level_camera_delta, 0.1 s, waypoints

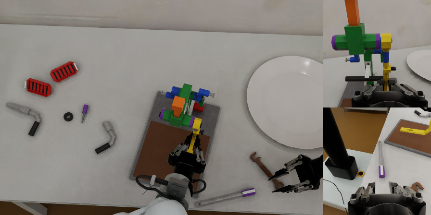R 304 1039 248, -68 72 -15, -21 1 98, 34. L 89 961 364, 27 40 88, 96 0 -29, 12. Camera 1092, 0 91 42, 100 0 0

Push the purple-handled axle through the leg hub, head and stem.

R468515495500501501501 L500500500500500500488
